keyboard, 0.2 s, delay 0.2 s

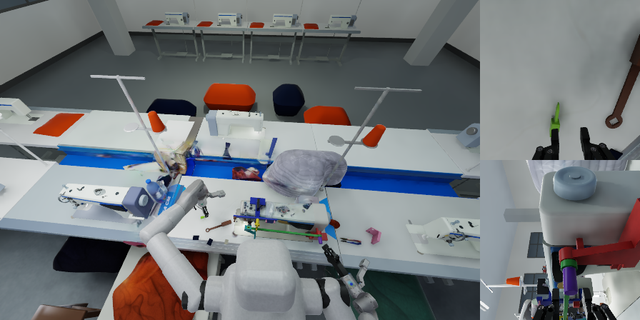R 447 1033 249, -40 -1 92, 0 100 1, 26. L -235 1143 485, -1 100 -8, 54 -6 -84, 25. Camera 1210, 0 77 64, 100 1 0

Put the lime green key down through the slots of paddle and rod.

R> x1 L> a2 r2 j1
